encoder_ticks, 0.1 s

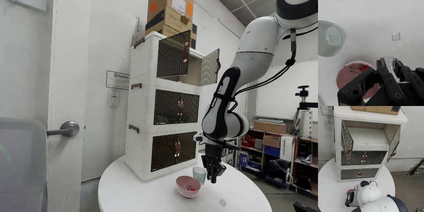R joints 19 28 -14 -138 20 164 -87, 472 12 108, 0 0 -100, -97 26 0, 21. Camera 148 564 442, 82 -57 -2, -57 -82 7
2269,2371,1886,478,2276,3919,1054,21

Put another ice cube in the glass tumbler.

2269,2372,1884,485,2274,3913,1057,0
